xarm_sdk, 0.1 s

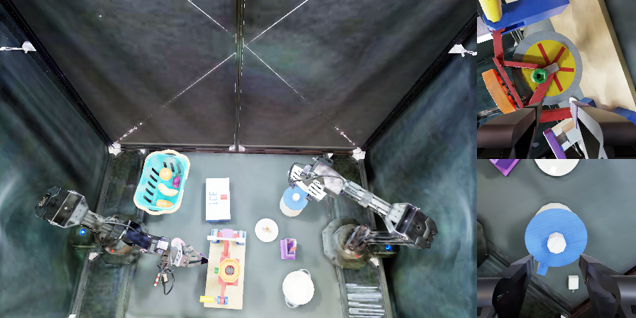R 159 -248 191, 2 2 -100, 69 73 3, 51. L -87 113 125, -17 -88 -44, 44 33 -84, 29. Camera -229 5 1247, 44 -1 -90, 2 -100 2
right.set_servo_cartesian([158.9, -247.9, 191.1, 178.1, 0.0, 136.6])
right.set_gripper_position(708)
left.set_servo_cartesian([-87.1, 112.7, 124.9, -117.7, 19.2, 159.1])
left.set_gripper_position(409)

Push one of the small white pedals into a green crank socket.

right.set_servo_cartesian([160.9, -246.3, 184.5, 179.7, 0.0, 136.2])
right.set_gripper_position(716)
left.set_servo_cartesian([-106.5, 119.1, 116.0, -127.0, 17.3, 152.7])
left.set_gripper_position(427)
